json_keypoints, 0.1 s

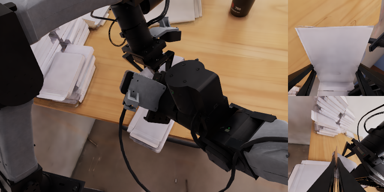R 259 88 156, 48 76 -44, 82 -21 52, 6. L 325 75 115, -27 -34 -90, -50 -75 43, 86. Camera 40 -10 558, 43 19 -88, 23 -97 -10
{"right": {"points": [202.2, -3.3, 208.4, 248.4, 91.2, 149.2, 270.1, 85.5, 162.9]}, "left": {"points": [357.4, 116.0, 223.0, 298.9, 34.8, 138.1, 352.0, 114.6, 91.9]}}

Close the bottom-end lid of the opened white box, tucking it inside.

{"right": {"points": [197.7, -2.6, 207.0, 246.9, 89.2, 145.9, 265.0, 87.8, 163.6]}, "left": {"points": [357.6, 115.8, 223.5, 299.7, 36.5, 137.3, 352.3, 113.9, 92.9]}}
